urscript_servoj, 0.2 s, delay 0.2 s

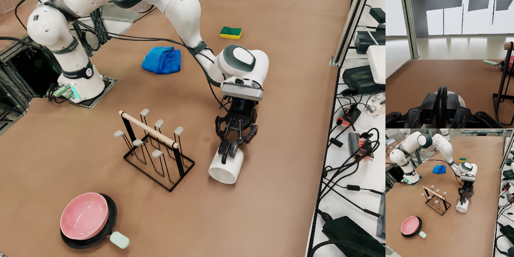R joints 30 67 -36 -72 -45 110 126, 724 -169 106, 1 -96 -27, -100 -1 0, 14. Camera 878 -593 739, -34 56 -75, 91 41 -11
servoj([0.5305, 1.1778, -0.6204, -1.2542, -0.7794, 1.9184, 2.2025])
rq_move(200)

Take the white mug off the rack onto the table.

servoj([0.5269, 1.1718, -0.6179, -1.2581, -0.7736, 1.9170, 2.2005])
rq_move(147)
